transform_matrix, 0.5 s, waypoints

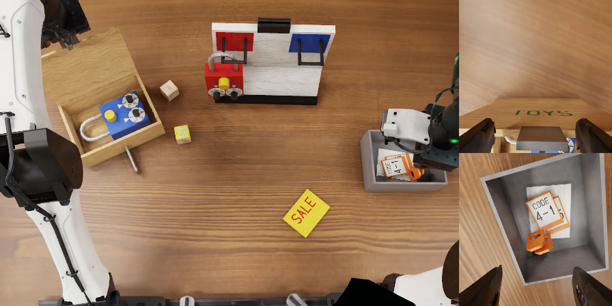R 275 -327 143, 0 0 -100, 96 -28 0, 49. L 491 329 224, 30 15 -94, 44 -90 0, 54. Camera 12 24 910, 33 0 -94, -2 -100 -1
right matrix: 0.276 0.961 0.000 0.275 0.961 -0.276 0.001 -0.327 0.001 0.000 -1.000 0.143; gripper: 0.049
left matrix: 0.848 0.435 0.302 0.491 0.410 -0.900 0.146 0.329 0.336 0.001 -0.942 0.224; gripper: 0.054

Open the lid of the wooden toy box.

right matrix: 0.276 0.961 0.001 0.276 0.961 -0.276 0.001 -0.327 0.001 0.000 -1.000 0.143; gripper: 0.050
left matrix: 0.824 0.435 0.363 0.450 0.401 -0.901 0.168 0.311 0.399 0.007 -0.917 0.255; gripper: 0.059
